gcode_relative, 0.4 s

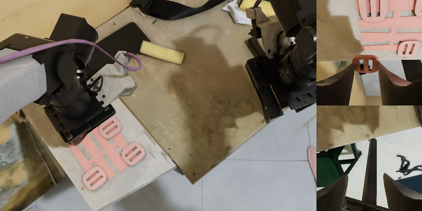R 270 -154 105, 15 15 -98, 40 -91 -8, 56. L 239 228 67, 4 -1 -100, -79 -61 -3, 37. Camera 7 -3 708, 41 10 -91, 4 -99 -9

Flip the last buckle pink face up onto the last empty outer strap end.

T1 G91 G1 X-1.4 Y-5.0 Z-2.4 A-2.2 B-0.9 C0.9 S56.1
T2 G91 G1 X0.2 Y0.4 Z-12.0 A-0.1 B-0.1 C-0.1 S30.4
